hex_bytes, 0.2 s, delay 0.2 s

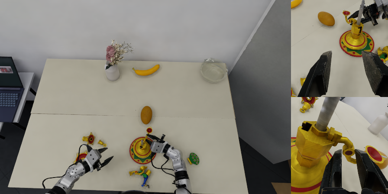R -7 1037 297, -81 20 55, 40 -49 77, 16. L -187 951 199, 71 43 56, 62 1 -79, 42. Camera 1107, -1 89 46, 100 2 0

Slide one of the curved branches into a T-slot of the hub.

7F57F98008187F57ECFFF8008008008008008007C1
